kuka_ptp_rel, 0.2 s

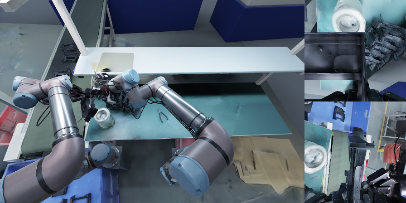R joints 128 -91 102 -140 -52 39, 278 315 420, 1 79 -61, -24 59 77, 43. L joints 122 -104 107 -77 -139 108, 320 403 368, 25 -74 -63, 93 36 -5, 14. Camera -127 -23 1032, 53 -1 -85, 3 -100 2

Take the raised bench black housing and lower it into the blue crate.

R: PTP_REL {A1 -0.78, A2 -1.07, A3 0.07, A4 1.47, A5 0.45, A6 -0.79}
R: GRIP(83.3)
L: GRIP(0.2)
